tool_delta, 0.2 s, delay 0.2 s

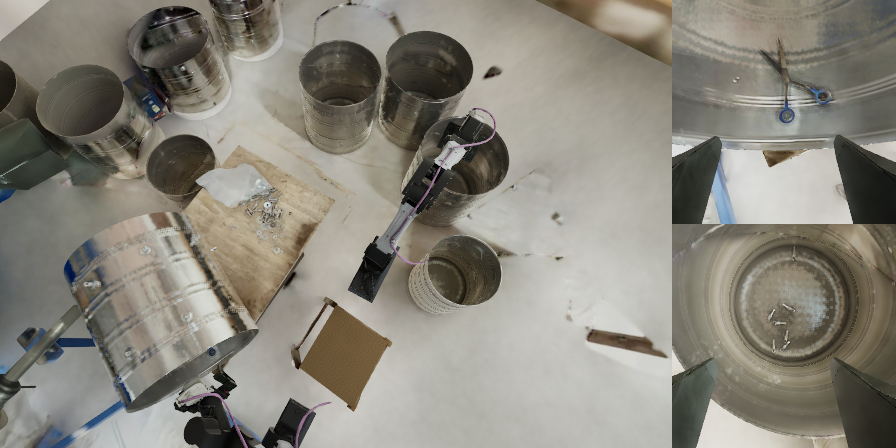R 459 1281 713, 32 76 56, 87 0 -50, 86. L -374 1153 -92, -52 38 76, 83 1 56, 86. Camera 1324, 0 95 30, 100 0 0

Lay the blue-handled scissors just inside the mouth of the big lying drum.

R500500500500500500501 L486505494498500500501
